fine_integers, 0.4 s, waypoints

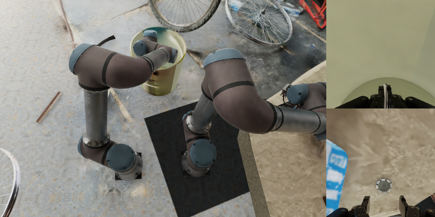R 225 -638 185, 24 5 -97, -22 98 0, 51. L 494 42 56, -47 2 -88, 46 86 -23, 6. Camera -186 14 1043, 45 -3 -89, -5 -100 1
22545,-63804,18513,-3189,28773,399,5086,49419,4157,5617,-7197,-25612,1518,643

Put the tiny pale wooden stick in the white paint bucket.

22538,-63801,18504,-3189,28773,395,5089,49365,4184,5602,-7175,-25619,1496,4656
